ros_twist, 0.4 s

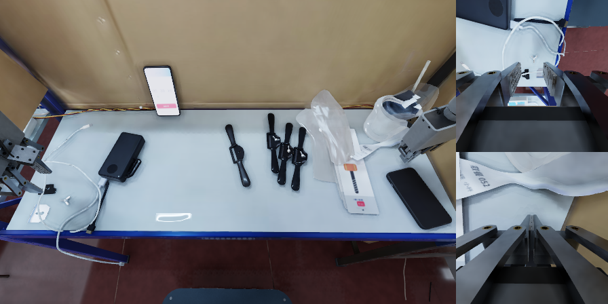R 523 -477 37, 9 -24 -97, 23 -94 26, 0. L 416 386 124, 0 14 -99, -100 0 0, 36. Camera 232 -21 545, 51 2 -86, 1 -100 -2

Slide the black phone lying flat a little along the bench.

right_twist: {linear: {x: 0.000, y: -0.002, z: -0.033}, angular: {x: -0.03, y: 0.06, z: 0.00}}
right_gripper: {position: 0.000}
left_twist: {linear: {x: 0.000, y: 0.000, z: 0.000}, angular: {x: 0.00, y: 0.00, z: 0.00}}
left_gripper: {position: 0.038}
